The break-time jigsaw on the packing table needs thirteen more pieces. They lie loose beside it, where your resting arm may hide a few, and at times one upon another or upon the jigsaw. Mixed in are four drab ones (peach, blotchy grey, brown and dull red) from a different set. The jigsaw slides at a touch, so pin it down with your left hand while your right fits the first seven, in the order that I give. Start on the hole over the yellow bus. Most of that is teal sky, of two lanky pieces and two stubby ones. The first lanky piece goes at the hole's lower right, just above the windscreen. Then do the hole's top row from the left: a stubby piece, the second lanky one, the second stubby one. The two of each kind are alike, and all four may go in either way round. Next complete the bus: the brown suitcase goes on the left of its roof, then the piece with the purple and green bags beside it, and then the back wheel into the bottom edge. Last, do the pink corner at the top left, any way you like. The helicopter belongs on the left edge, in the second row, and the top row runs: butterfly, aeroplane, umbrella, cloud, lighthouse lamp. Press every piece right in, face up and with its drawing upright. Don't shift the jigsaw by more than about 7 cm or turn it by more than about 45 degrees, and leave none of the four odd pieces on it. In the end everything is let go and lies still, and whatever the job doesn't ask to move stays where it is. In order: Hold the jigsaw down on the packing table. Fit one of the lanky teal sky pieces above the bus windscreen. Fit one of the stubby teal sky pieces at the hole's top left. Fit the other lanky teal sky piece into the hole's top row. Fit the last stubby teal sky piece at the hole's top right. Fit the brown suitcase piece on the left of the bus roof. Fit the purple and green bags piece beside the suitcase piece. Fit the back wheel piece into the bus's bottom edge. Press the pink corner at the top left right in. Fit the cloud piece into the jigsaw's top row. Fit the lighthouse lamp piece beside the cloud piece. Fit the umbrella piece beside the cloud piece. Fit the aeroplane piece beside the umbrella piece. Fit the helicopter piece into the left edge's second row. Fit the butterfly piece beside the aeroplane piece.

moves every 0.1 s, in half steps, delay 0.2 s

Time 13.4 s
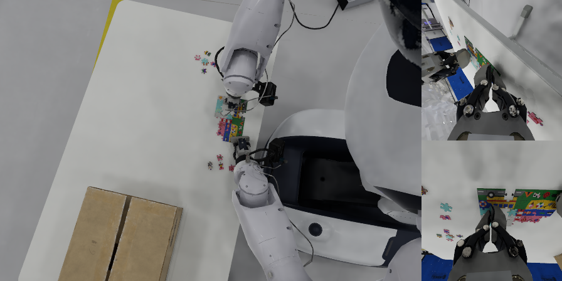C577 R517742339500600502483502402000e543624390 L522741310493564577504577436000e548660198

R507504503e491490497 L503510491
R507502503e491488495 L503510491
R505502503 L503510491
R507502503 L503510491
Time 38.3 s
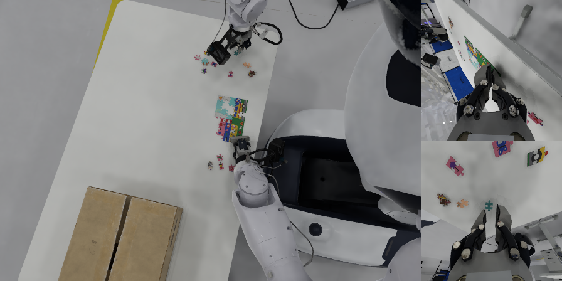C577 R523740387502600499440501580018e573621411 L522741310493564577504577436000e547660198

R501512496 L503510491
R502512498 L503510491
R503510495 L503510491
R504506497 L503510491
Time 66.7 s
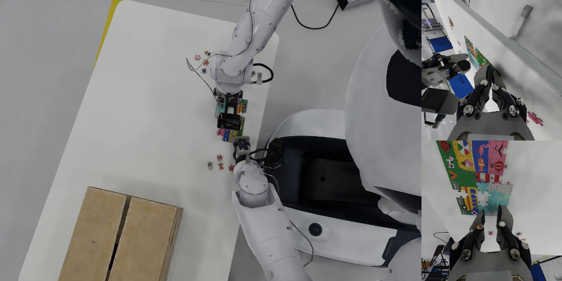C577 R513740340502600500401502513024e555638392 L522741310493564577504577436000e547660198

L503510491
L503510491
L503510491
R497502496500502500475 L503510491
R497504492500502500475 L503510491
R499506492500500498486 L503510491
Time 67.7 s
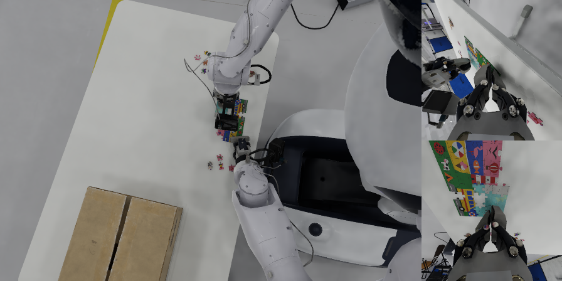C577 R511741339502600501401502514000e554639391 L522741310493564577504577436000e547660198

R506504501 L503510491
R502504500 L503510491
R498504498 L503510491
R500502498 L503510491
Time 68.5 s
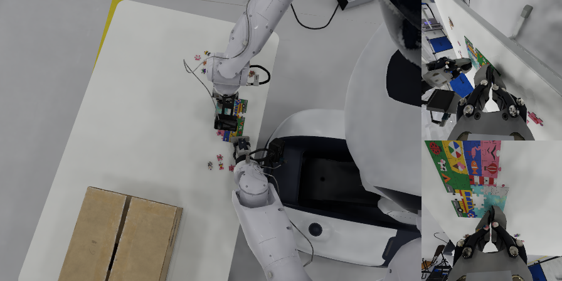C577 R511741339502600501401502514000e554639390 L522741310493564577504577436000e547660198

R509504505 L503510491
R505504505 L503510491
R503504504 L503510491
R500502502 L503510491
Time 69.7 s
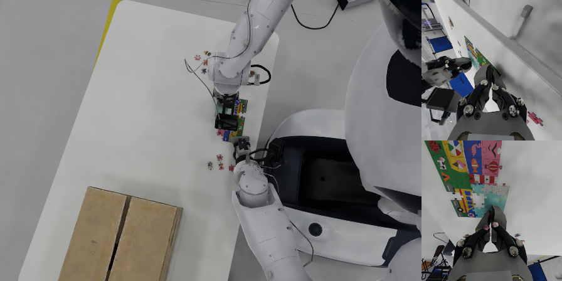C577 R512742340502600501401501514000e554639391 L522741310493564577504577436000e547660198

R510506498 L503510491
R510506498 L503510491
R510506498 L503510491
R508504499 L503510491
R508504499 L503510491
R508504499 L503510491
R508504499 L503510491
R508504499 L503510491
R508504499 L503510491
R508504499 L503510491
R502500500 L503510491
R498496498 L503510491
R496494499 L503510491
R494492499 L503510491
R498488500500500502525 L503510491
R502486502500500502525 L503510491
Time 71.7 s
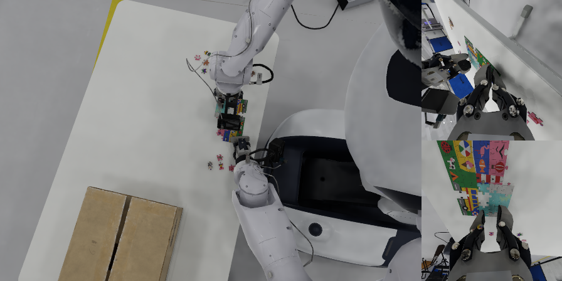C577 R513740339503600500401503513024e555638392 L522741310493564577504577436000e547660198

R492496501 L503510491
R492496501 L503510491
R494496501 L503510491
R494498501 L503510491
R496498501 L503510491
L503510491
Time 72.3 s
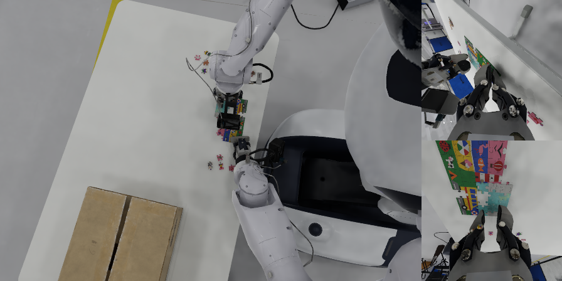C577 R513740340502600500401502513024e555638392 L522741310493564577504577436000e547660198

L503510491
L503510491
L503510491
R499502496500500500475 L503510491
R499504492500500500475 L503510491
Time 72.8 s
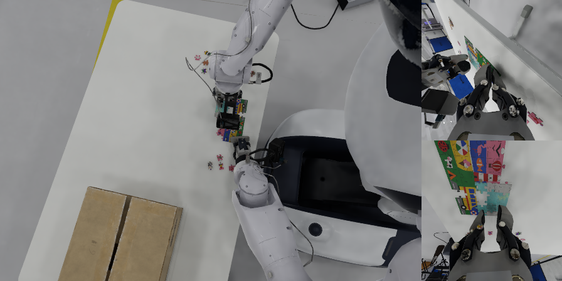C577 R513740340502600500401502513019e555638392 L522741310493564577504577436000e547660198

R499506494500500500486 L503510491
R501508496 L503510491
R502510498 L503510491
R503510495 L503510491
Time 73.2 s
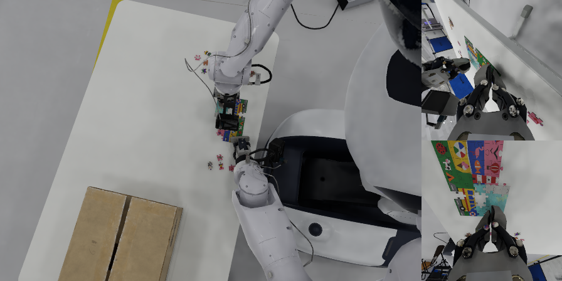C577 R512741339502600501401502514000e554638391 L522741310493564577504577436000e547660198

R506506497 L503510491
R506504499 L503510491
R508504499 L503510491
R508504497 L503510491
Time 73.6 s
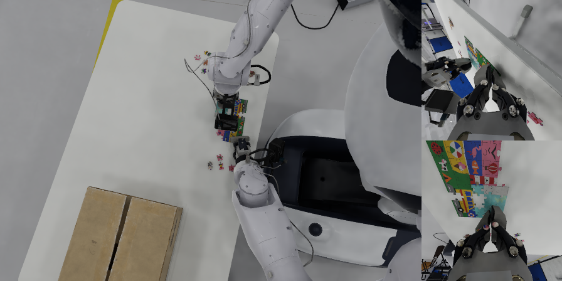C577 R512741339502600501401501513000e554639391 L522741310493564577504577436000e547660198

R508504499 L503510491
R509504503 L503510491
R507504505 L503510491
R503502506 L503510491
R498502502 L503510491
R496502501 L503510491
R495500497 L503510491
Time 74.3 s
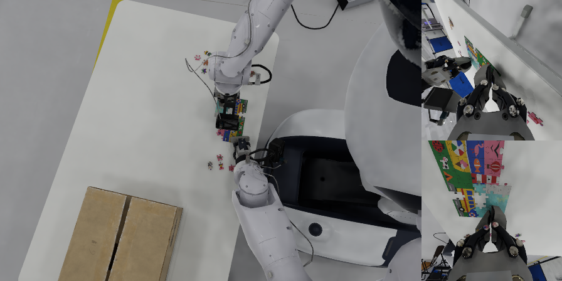C577 R512742340502600500401502513000e555639391 L522741310493564577504577436000e547660198

R493500495 L503510491
R497500494 L503510491
R501500492 L503510491
R501502496 L503510491
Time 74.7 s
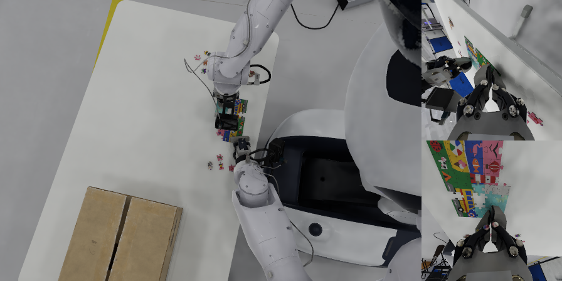C577 R512742340502600501401502513000e554639391 L522741310493564577504577436000e547660198

R504502499 L503510491
R508504501 L503510491
R512506500 L503510491
R510506500 L503510491
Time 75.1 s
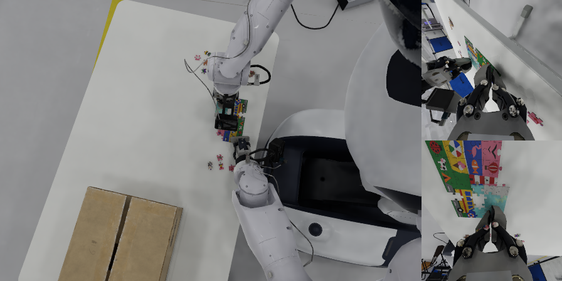C577 R511742339501600500401501513000e554639391 L522741310493564577504577436000e547660198

R510506500 L503510491
R510506500 L503510491
R510506500 L503510491
R508506501 L503510491
R508504501 L503510491
R508504501 L503510491
R508504501 L503510491
R508504501 L503510491
R508504501 L503510491
R508504501 L503510491
R508504501 L503510491
R508504501 L503510491
R502500500 L503510491
R498496498 L503510491
R496494499 L503510491
R494492499 L503510491
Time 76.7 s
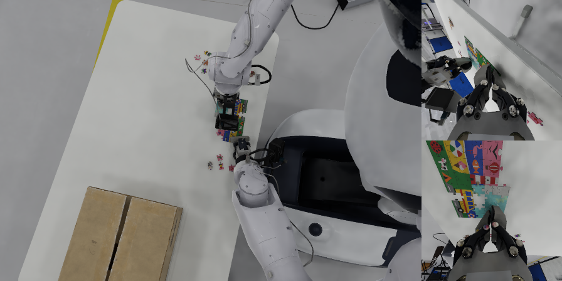C577 R512742339502600500401502513000e555639391 L522741310493564577504577436000e547660198

R498488500500500502525 L503510491
R500486502500500502525 L503510491
R499490504500500502519 L503510491
R492494503500500502505 L503510491
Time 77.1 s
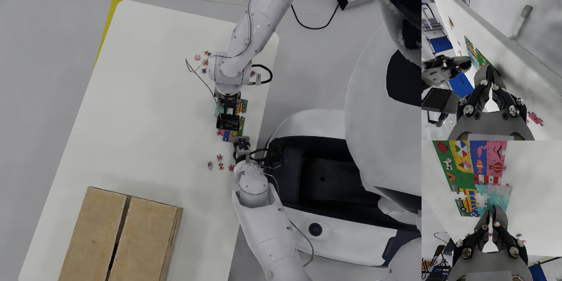C577 R513741339503600500401503513020e555638391 L522741310493564577504577436000e547660198

R492494501 L503510491
R490494500 L503510491
R490494500 L503510491
R490494500 L503510491
R494496499 L503510491
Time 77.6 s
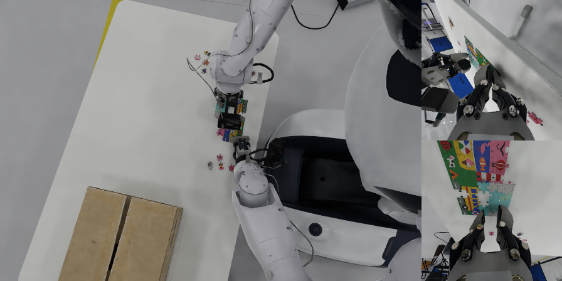C577 R513740340503600500401502513024e555638392 L522741310493564577504577436000e547660198

R496498499 L503510491
R496498499 L503510491
L503510491
L503510491
L503510491
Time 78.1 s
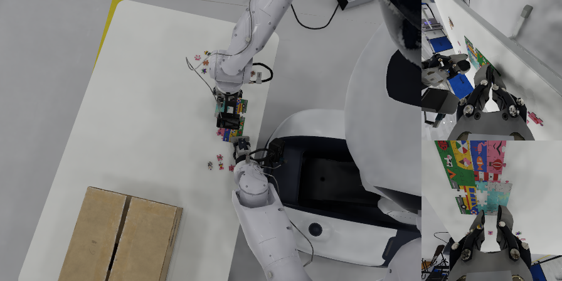C577 R513740340502600500401502513024e555638392 L522741310493564577504577436000e547660198

L503510491
R499502496500500500475 L503510491
R497504492500500500475 L503510491
R499506494500500500486 L503510491
R502508498 L503510491
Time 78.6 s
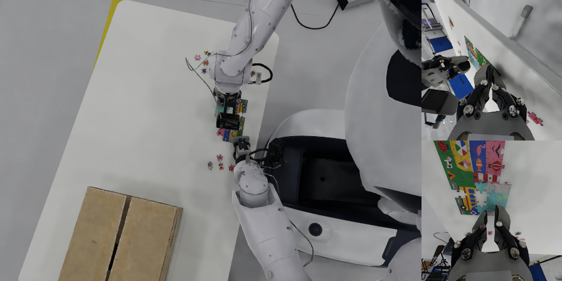C577 R512740339502600500401502513000e555638391 L522741310493564577504577436000e547660198

R504510499 L503510491
R504510497 L503510491
R504508499 L503510491
R504504501 L503510491
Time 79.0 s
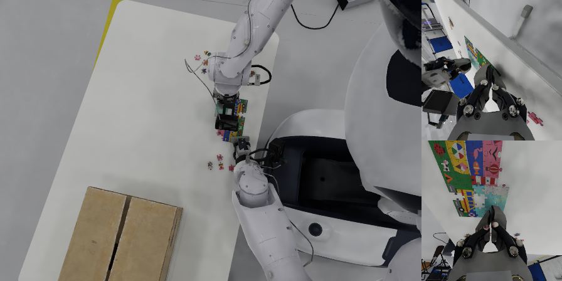C577 R511741339501600501401501513000e554639391 L522741310493564577504577436000e547660198

R509504505 L503510491
R509504507 L503510491
R507504507 L503510491
R503504504 L503510491
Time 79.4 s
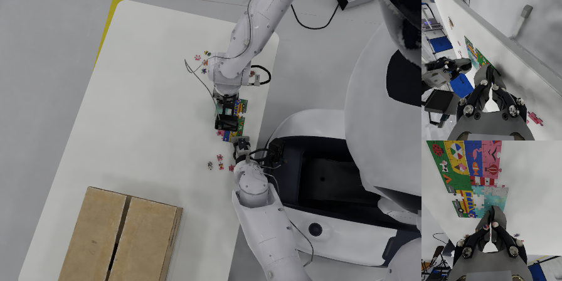C577 R511741339501600501401501513000e554639391 L522741310493564577504577436000e547660198

R500502500 L503510491
R498502498 L503510491
R499502494 L503510491
R501500494 L503510491
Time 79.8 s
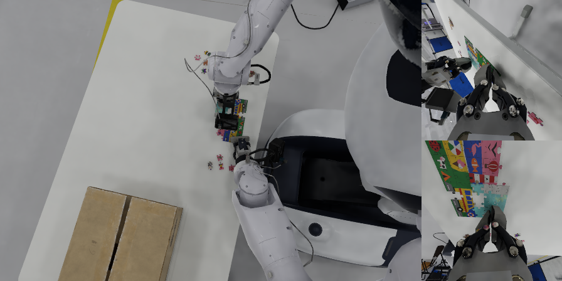C577 R511742339502600501401502513000e554639391 L522741310493564577504577436000e547660198

R505500495 L503510491
R510502496 L503510491
R510502500 L503510491
R511504504 L503510491
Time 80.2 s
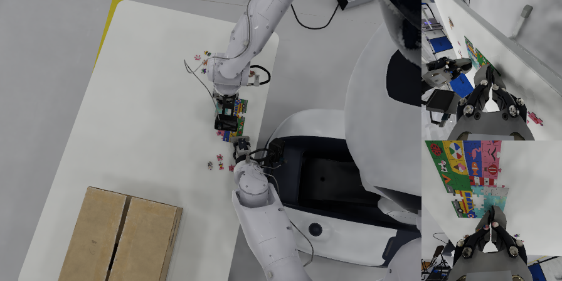C577 R511741338501600500401501513000e554639390 L522741310493564577504577436000e547660198

R505504507 L503510491
R503506506 L503510491
R507506505 L503510491
R511506504 L503510491
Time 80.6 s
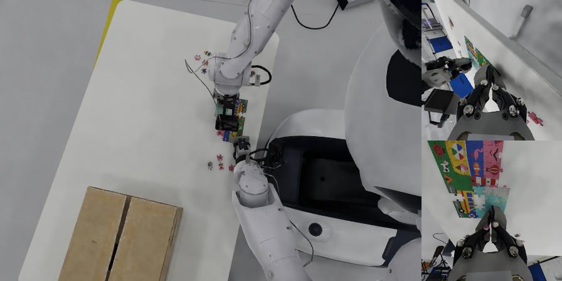C577 R512742339501600500401501513000e555639391 L522741310493564577504577436000e547660198

R511506502 L503510491
R511506502 L503510491
R509506503 L503510491
R509506503 L503510491
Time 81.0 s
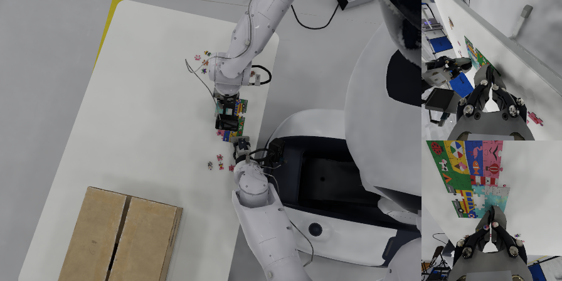C577 R512742339501600500401501513000e555639391 L522741310493564577504577436000e547660198

R509506503 L503510491
R509506503 L503510491
R509504503 L503510491
R509504503 L503510491
R509504503 L503510491
R509504503 L503510491
R509504503 L503510491
R507504503 L503510491
R506504501 L503510491
R506504501 L503510491
R506504501 L503510491
R506504501 L503510491
R506504501 L503510491
R506504501 L503510491
R506504501 L503510491
R502500500 L503510491
R498496498 L503510491
R496494499 L503510491
R494492499 L503510491
R496488503500500500525 L503510491
R501486504500500502525 L503510491
R497488505500500502519 L503510491
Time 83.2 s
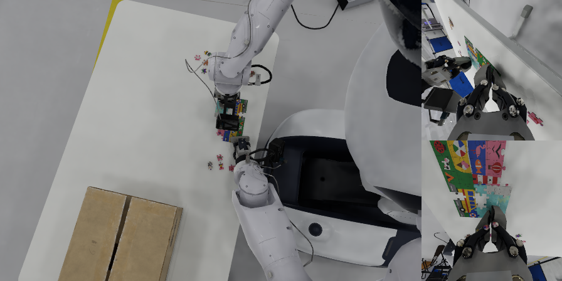C577 R513741339503600500401503513013e555638391 L522741310493564577504577436000e547660198

R492492501500500502505 L503510491
R490494500 L503510491
R490494500 L503510491
R490494500 L503510491
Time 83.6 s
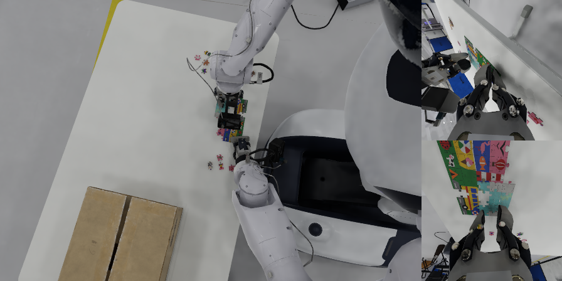C577 R514741340503600501401503513024e555638392 L522741310493564577504577436000e547660198

R490494500 L503510491
R492496499 L503510491
R496496499 L503510491
R498498498 L503510491
L503510491
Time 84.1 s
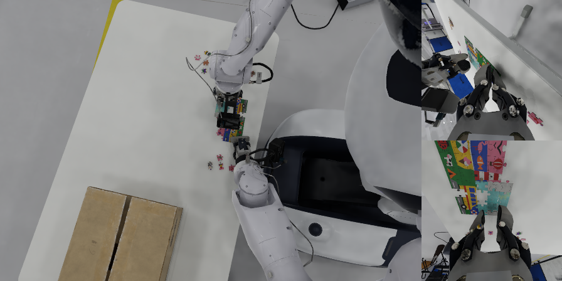C577 R513740340502600501401502513024e555638392 L522741310493564577504577436000e547660198

L503510491
L503510491
L503510491
R497502494500500500475 L503510491
R496504490500500500475 L503510491
R499506492500500500486 L503510491
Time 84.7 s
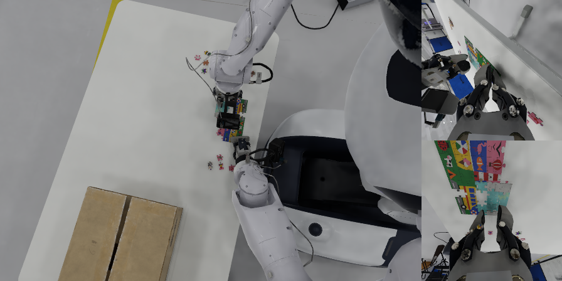C577 R512740340502600501401502513014e555638392 L522741310493564577504577436000e547660198

R499508496 L503510491
R502508498 L503510491
R506508497 L503510491
R506508499 L503510491
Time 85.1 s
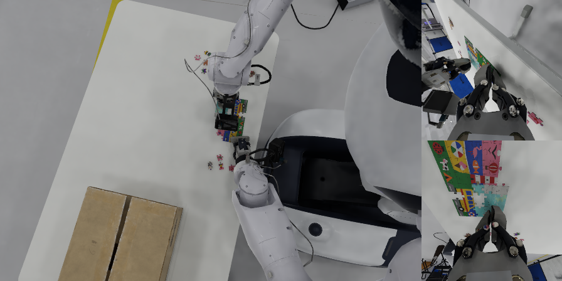C577 R511741339501600501401501514000e554639391 L522741310493564577504577436000e547660198

R506506499 L503510491
R502504502 L503510491
R501502504 L503510491
R500502500 L503510491
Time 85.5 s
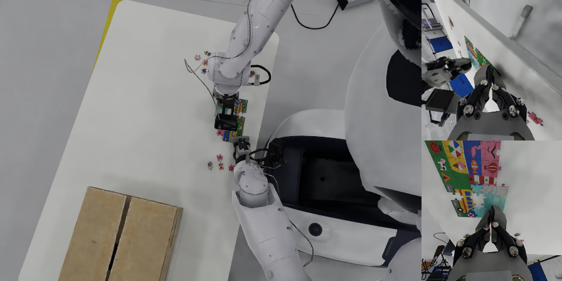C577 R511741339502600501401501514000e554639390 L522741310493564577504577436000e547660198

R499502494 L503510491
R503502491 L503510491
R507500491 L503510491
R509502494 L503510491
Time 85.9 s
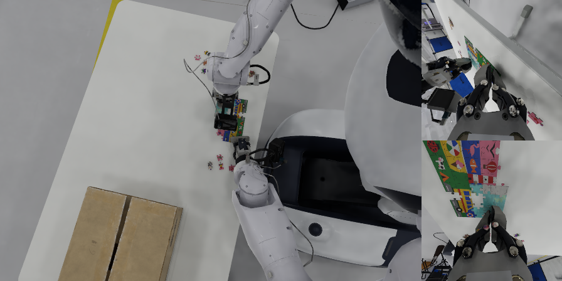C577 R511742339502600501401501514000e554639390 L522741310493564577504577436000e547660198

R512502498 L503510491
R511504502 L503510491
R509504507 L503510491
R507504505 L503510491
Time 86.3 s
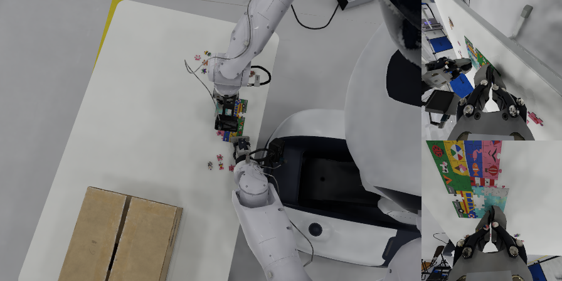C577 R512741339501600501401501514000e554639390 L522741310493564577504577436000e547660198

R505504503 L503510491
R504504499 L503510491
R504504497 L503510491
R508506497 L503510491
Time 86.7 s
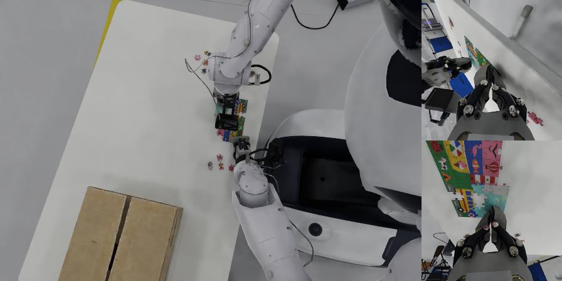C577 R512742340501600501401501514000e555639391 L522741310493564577504577436000e547660198

R510506498 L503510491
R510506498 L503510491
R510506498 L503510491
R510506498 L503510491
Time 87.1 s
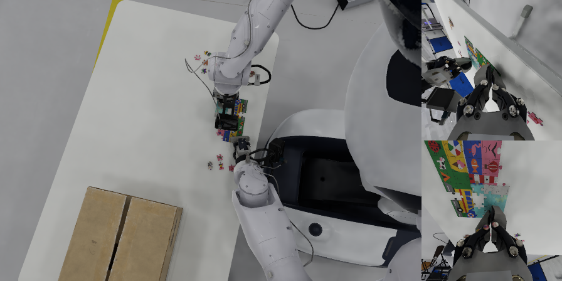C577 R511742340501600501401501514000e555639391 L522741310493564577504577436000e547660198

R510506498 L503510491
R510504498 L503510491
R510504498 L503510491
R510504498 L503510491
R510504498 L503510491
R508504499 L503510491
R508504499 L503510491
R508504499 L503510491
R508504499 L503510491
R508504499 L503510491
R508504499 L503510491
R502500500 L503510491
R498496498 L503510491
R496494499 L503510491
R496492499 L503510491
R500488500500500500525 L503510491
R502486502500500500525 L503510491
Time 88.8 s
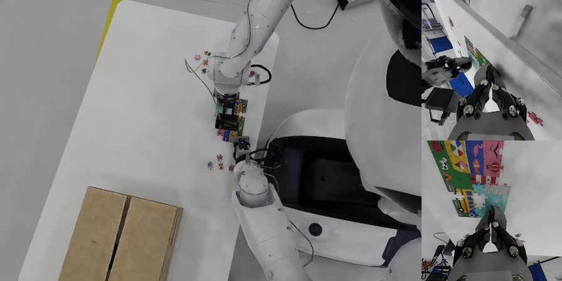C577 R512742339502600501401502513000e555639391 L522741310493564577504577436000e547660198

R497490505500500502519 L503510491
R493494505500500502505 L503510491
R492494503 L503510491
R492494501 L503510491
